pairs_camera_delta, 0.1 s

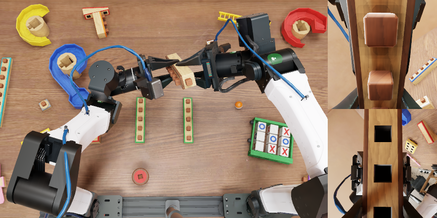R 45 -94 672, -91 7 41, 26 86 44, 31. L 30 -104 700, 96 -26 4, 22 88 42, 32. Camera 910, 2 -31 -95

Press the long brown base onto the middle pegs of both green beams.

R: position x=+0 y=+0 z=+0 grip=-31 | L: position x=+0 y=+0 z=+0 rotation rx=+0.0 ry=+0.1 rz=-0.1 grip=-32
